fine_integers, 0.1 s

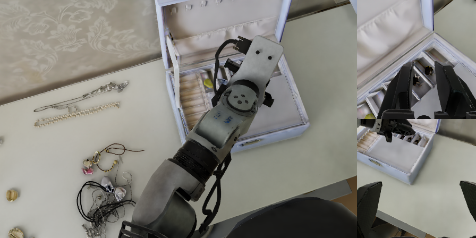R 173 -271 203, 74 36 -57, 40 -91 -5, 82. L 370 -159 92, 58 -58 -56, -72 -69 -3, 22. Camera 108 81 769, 30 -10 -95, -32 -95 0
17330,-27082,20312,-25418,-4956,-13152,8180,36978,-15894,9172,23011,-10046,12358,2224

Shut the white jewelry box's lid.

17324,-27090,20308,-25427,-4961,-13148,8180,36963,-14418,12439,22513,-11578,13543,2265
